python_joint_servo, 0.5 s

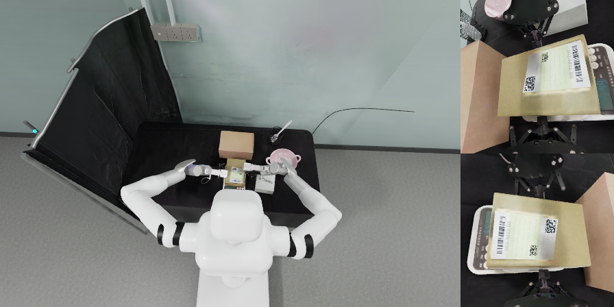R joints 48 43 -65 -87 11 16 43, 459 -57 63, 22 61 -76, 96 0 28, 0. L joints -65 49 96 -91 -18 6 -21, 458 87 61, 36 -62 -70, -88 1 -47, 0. Camera -150 8 1377, 49 3 -87, 9 -100 1
right.servo_j([0.834, 0.755, -1.141, -1.524, 0.189, 0.287, 0.754])
right.gripper.move(0.000)
left.servo_j([-1.131, 0.852, 1.680, -1.589, -0.316, 0.106, -0.363])
left.gripper.move(0.000)

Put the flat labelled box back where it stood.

right.servo_j([0.831, 0.758, -1.142, -1.522, 0.187, 0.287, 0.754])
left.servo_j([-1.131, 0.856, 1.681, -1.584, -0.315, 0.104, -0.365])
